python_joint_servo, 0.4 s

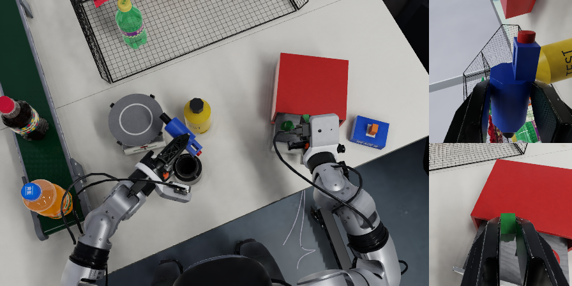R joints -8 -42 -16 -37 71 55 -38, 312 -246 129, 90 -12 -43, -13 -99 1, 11. L joints -32 40 -24 -5 58 -26 -10, 333 0 133, 57 -81 -14, 12 25 -96, 32. Camera 78 4 941, 28 -7 -96, -25 -97 0
right.servo_j([-0.133, -0.731, -0.287, -0.650, 1.247, 0.955, -0.658])
right.gripper.move(0.011)
left.servo_j([-0.552, 0.694, -0.412, -0.084, 1.005, -0.446, -0.183])
left.gripper.move(0.032)

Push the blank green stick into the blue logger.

right.servo_j([-0.211, -0.845, -0.352, -0.707, 1.479, 1.051, -0.538])
right.gripper.move(0.000)
left.gripper.move(0.000)
